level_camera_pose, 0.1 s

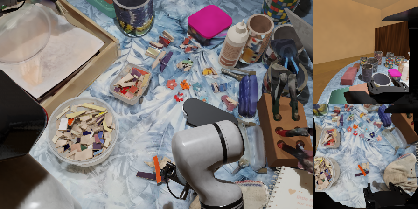R 54 819 185, -6 100 8, 90 9 -42, 62. L -205 718 644, 82 27 51, 53 -1 -85, 62. Camera 959, 0 91 41, 100 0 0
R513705296494600508590509458062 L449679411582527551553499415062

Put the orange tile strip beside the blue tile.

R506707294495600494591502459062
